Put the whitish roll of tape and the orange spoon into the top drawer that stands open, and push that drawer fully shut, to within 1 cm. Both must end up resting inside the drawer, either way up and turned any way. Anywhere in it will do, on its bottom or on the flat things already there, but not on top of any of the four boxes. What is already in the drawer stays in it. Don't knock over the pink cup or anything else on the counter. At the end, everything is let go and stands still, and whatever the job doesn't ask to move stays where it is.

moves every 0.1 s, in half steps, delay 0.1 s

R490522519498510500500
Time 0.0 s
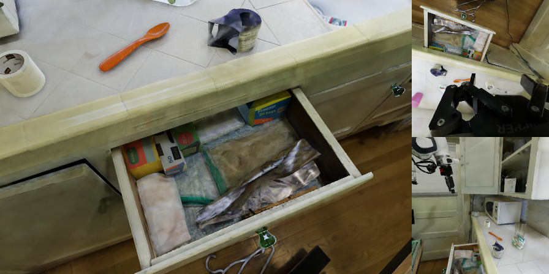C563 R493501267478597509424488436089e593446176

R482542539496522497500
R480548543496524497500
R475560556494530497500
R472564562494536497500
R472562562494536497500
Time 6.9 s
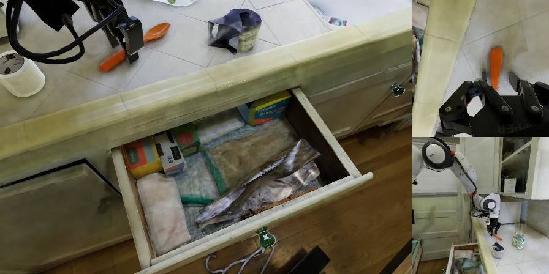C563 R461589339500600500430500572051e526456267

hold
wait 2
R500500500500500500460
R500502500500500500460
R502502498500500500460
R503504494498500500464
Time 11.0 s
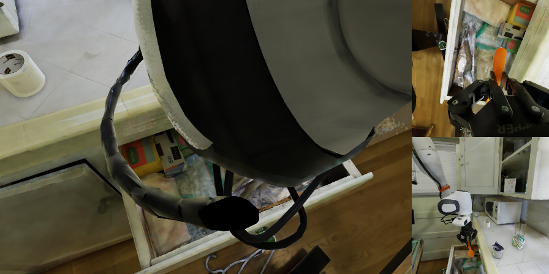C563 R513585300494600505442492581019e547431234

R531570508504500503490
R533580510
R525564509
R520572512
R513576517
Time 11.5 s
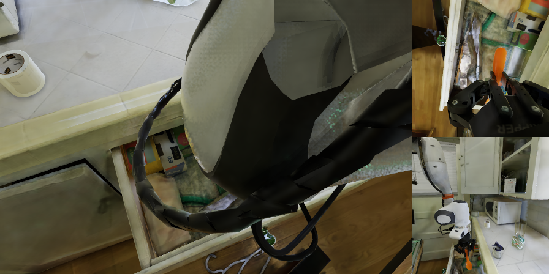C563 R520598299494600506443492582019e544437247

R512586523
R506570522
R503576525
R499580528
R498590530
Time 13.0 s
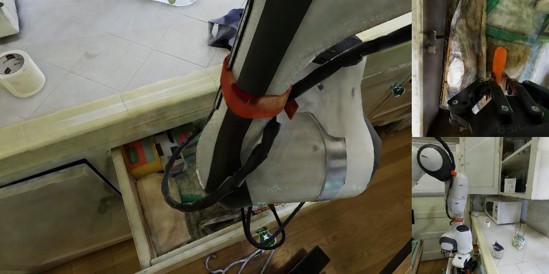C563 R523633304494600505443492582018e539467281

R498516522504496503490
R496516520504496503490
R496516520504496503490
R496514520504496503490
R498508520504496503490
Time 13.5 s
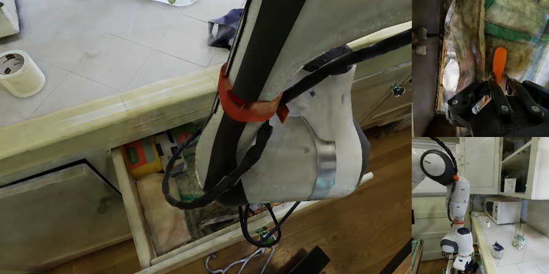C563 R522637305494600505444492582018e539471283

R499502518504496503490
R499498516504496503490
R497496516504496503490
R497494516504496503490
R498496512
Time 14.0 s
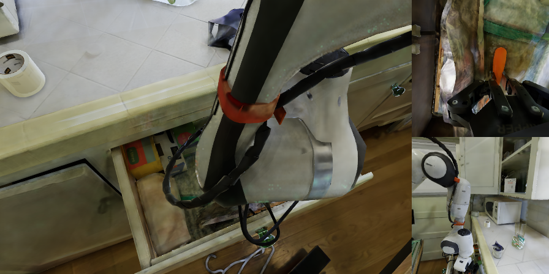C563 R522638306494600506443491582018e539472284

R499496508
R496498501
R494498499
R494498497
R496498497
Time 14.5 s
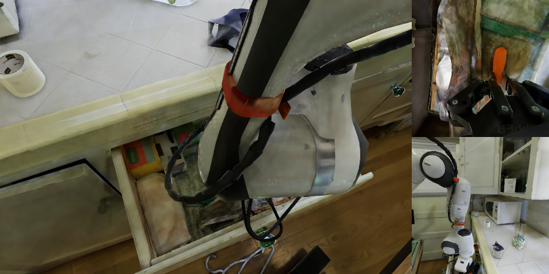C563 R522638307493599507442490581018e540472284

hold
hold
hold
hold
R502500498500500500514
R502500498500500500509
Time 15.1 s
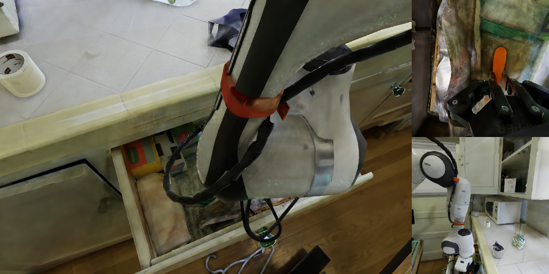C563 R522638307492599507442490581018e540472284

R502500498500500500509
hold
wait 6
R499464494
R501430486
R500384480
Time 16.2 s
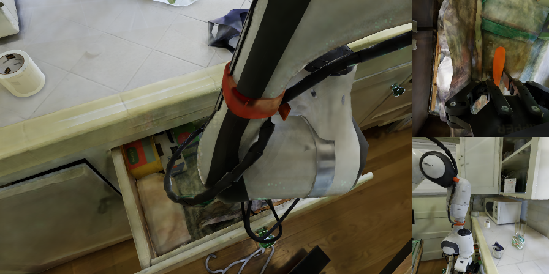C563 R522637307492599507442490581027e541470283

R497346475500498498500
R491332472501484496500
R486330469503470496500
R475340469505458495500
R469352468505452495500
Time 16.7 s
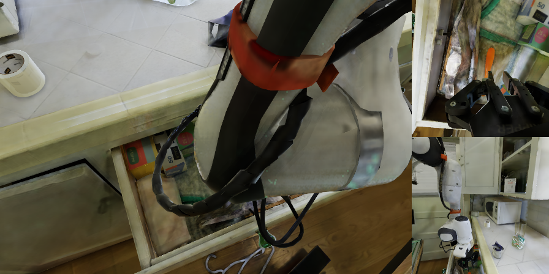C563 R520616305491599510434487574027e542453269

R460366472505448495500
R455376477505448493500
R448386484507448493500
R443394489507448493500
R436402494507448495506
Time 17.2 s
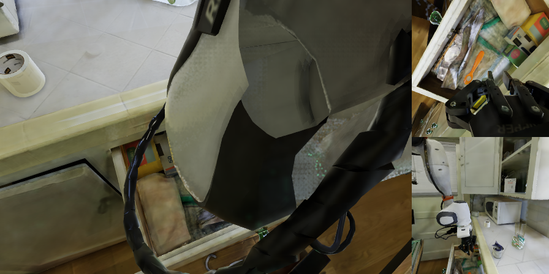C563 R510595303490599512413485548027e543437248

R433410498507448495506
R430418503509446496511
R421426507509446496507
R412434512507446495512
R408440513507448495507
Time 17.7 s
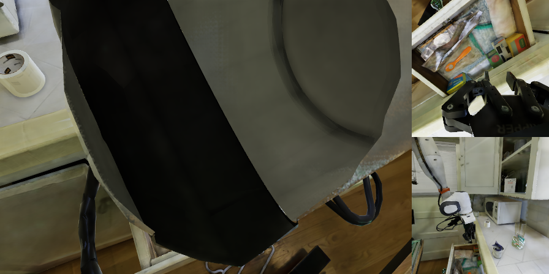C563 R498582303487598515402485514042e544432235

R403446516507448495512
R401452518507448495507
R401458520507446495511
R398464521505446495507
R394474523505446495512
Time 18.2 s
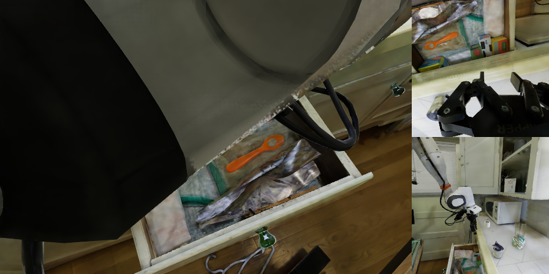C563 R482574306484597517403487480060e543432233

R391482526505446495507
R417492521503462496505
R417496521503464496508
R412496522503460494508
R425496518501468494508
